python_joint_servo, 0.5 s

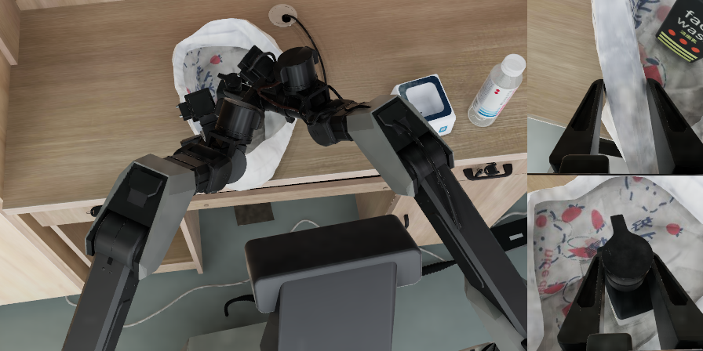R joints 25 154 -106 -28 17 -12, 567 -13 117, 65 64 -41, 70 -71 -1, 29. L joints -38 147 -100 1 36 -34, 482 52 103, 71 11 -70, 16 -99 1, 32. Camera -46 64 1083, 40 -9 -91, -21 -98 0
right.servo_j([0.441, 2.694, -1.851, -0.496, 0.290, -0.213])
right.gripper.move(0.029)
left.servo_j([-0.668, 2.558, -1.741, 0.020, 0.626, -0.588])
left.gripper.move(0.032)

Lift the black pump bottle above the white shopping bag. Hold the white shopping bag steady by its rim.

right.servo_j([0.438, 2.699, -1.844, -0.502, 0.296, -0.214])
right.gripper.move(0.000)
left.gripper.move(0.000)
